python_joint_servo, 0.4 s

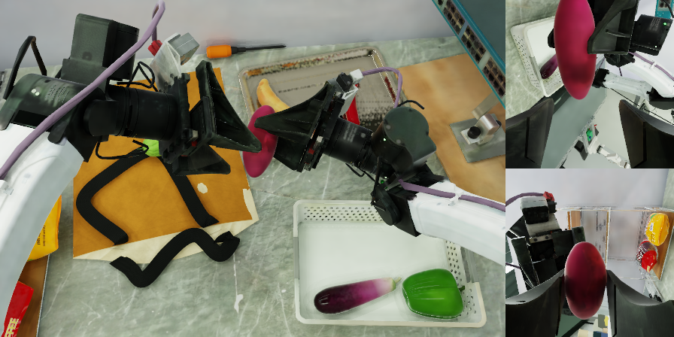R joints 25 99 51 54 -38 98, 360 0 271, 47 88 10, -2 12 -99, 41. L joints -21 99 102 -57 49 -36, 306 42 307, 12 -84 -52, -9 -54 84, 72. Camera 21 38 804, 46 -3 -89, -8 -100 -1
right.servo_j([0.430, 1.728, 0.887, 0.947, -0.666, 1.715])
right.gripper.move(0.041)
left.servo_j([-0.359, 1.720, 1.779, -0.994, 0.852, -0.634])
left.gripper.move(0.072)

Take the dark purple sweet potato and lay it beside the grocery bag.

right.servo_j([0.431, 1.722, 0.891, 0.955, -0.673, 1.712])
right.gripper.move(0.000)
left.servo_j([-0.459, 1.736, 1.654, -0.769, 0.774, -0.773])
left.gripper.move(0.073)
